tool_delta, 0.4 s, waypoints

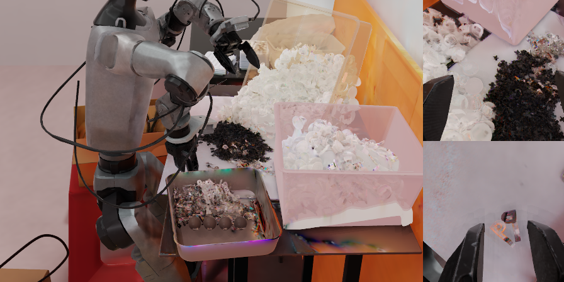R -52 677 1103, 16 98 15, 70 0 -71, 28. L 80 528 1333, 51 53 -68, -79 -2 -61, 70. Camera 698, 0 48 88, 100 0 0

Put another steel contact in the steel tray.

R501503506500501500497 L500500500500500500501
